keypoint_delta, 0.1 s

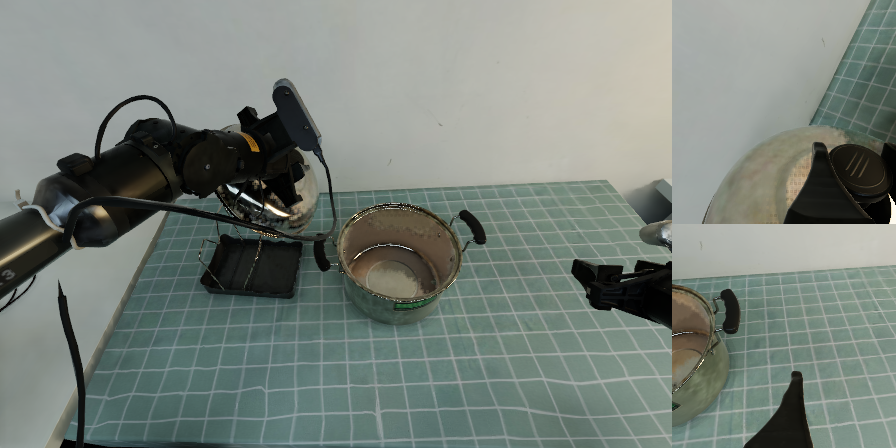R 343 348 215, 6 58 82, 100 -1 -7, 70. L -78 282 393, 33 58 75, 44 61 -66, 36. Camera 573, -4 75 66, 100 5 0

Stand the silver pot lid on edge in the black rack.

R500500500495500500504500500 L442478492429507513469549467
